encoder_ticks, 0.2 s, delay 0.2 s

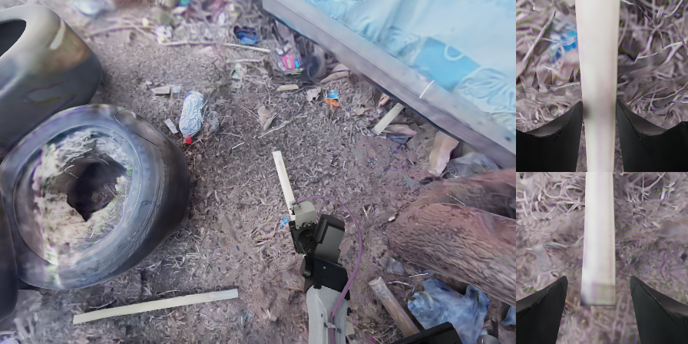R joints 70 108 26 16 60 60, 212 -29 58, 89 -9 -45, -9 -100 2, 61. L joints -38 133 92 -30 -14 -32, 389 -44 54, 40 -1 -92, -7 -100 -2, 32. Camera 494 36 719, 21 -2 -98, -33 -94 -5
2847,3271,2349,2236,2731,2732,61,1613,3560,3096,1706,1891,1689,32

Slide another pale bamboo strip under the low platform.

2846,3271,2349,2238,2731,2732,0,1614,3562,3097,1705,1892,1690,0
